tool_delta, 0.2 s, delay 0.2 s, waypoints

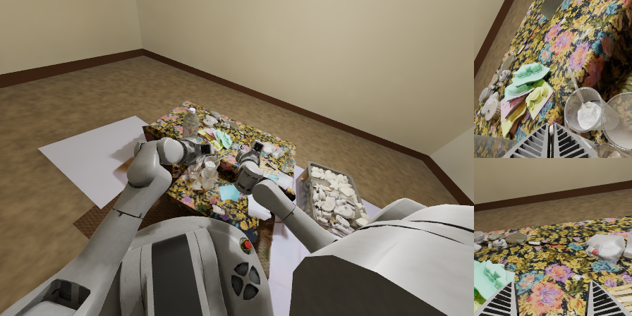R 190 530 619, 16 42 89, 95 16 -25, 75. L -28 522 547, 30 61 73, 27 68 -68, 2. Base. Head -26 48. Camera 767, 17 68 71, 97 -24 0

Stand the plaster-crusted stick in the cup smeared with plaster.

R487574515471486507501 L517506495490508468498 B500500499
